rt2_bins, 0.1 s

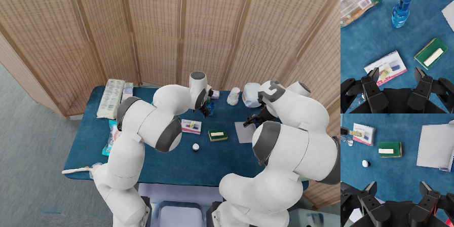R 415 -356 211, -7 40 -91, 15 -90 -41, 84. L 528 -85 150, 4 -13 -99, -56 -82 9, 69. Camera -187 40 1156, 57 4 -82, 7 -100 0

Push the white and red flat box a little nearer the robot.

0 128 128 128 128 128 128 3 133 133 125 132 132 141 51
